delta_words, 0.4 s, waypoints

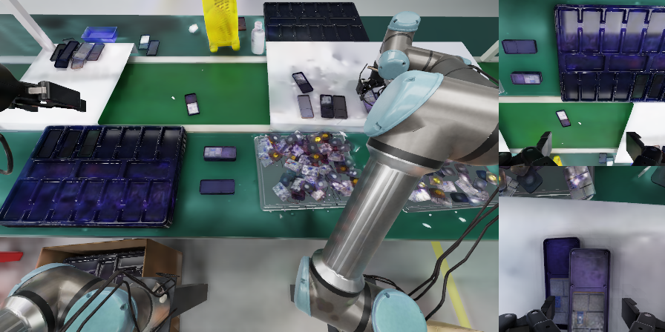R 513 675 676, 18 98 3, -98 18 -7, 80. L -367 326 299, -1 87 49, -100 0 -1, 88. Camera 762, 0 89 46, 100 0 0

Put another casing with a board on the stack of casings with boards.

R right 2 down 10 near 4 tipaway 0 open 1
